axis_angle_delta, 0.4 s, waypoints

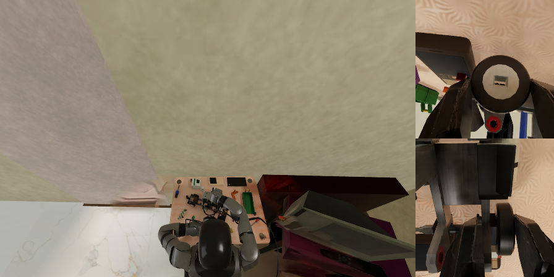R 306 -21 37, -1 -1 -100, 94 -34 0, 23. L 216 1 34, 52 -32 -79, 33 93 -16, 43. Camera -55 50 1145, 64 0 -77, 2 -100 2

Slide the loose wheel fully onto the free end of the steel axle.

right position: 0.1 0.0 0.0; rotation: 0.05 0.70 -0.71 0.3; gripper: 0.0
left position: 0.3 -0.1 -0.1; rotation: -0.27 -0.94 -0.21 0.7; gripper: 0.0
